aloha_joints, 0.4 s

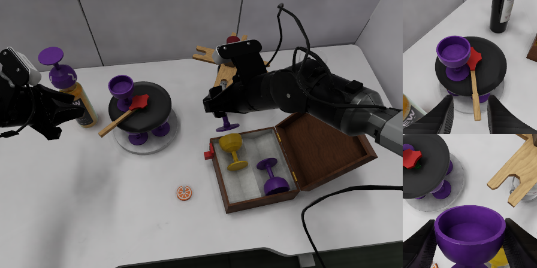R joints 29 96 -70 7 32 7, 382 -78 206, 51 39 -76, 37 -90 -21, 56. L joints 8 90 -61 -60 54 97, 385 210 223, 45 -62 -64, -81 -59 0, 29. Camera 17 1 694, 51 -5 -86, -10 -99 0
[0.137, 1.570, -1.073, -1.047, 0.937, 1.696, 0.30, 0.513, 1.679, -1.213, 0.126, 0.555, 0.118, 0.57]

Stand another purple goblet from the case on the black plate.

[0.137, 1.570, -1.073, -1.047, 0.937, 1.696, 0.31, 0.577, 1.776, -1.171, -0.018, 0.070, 0.142, 0.46]
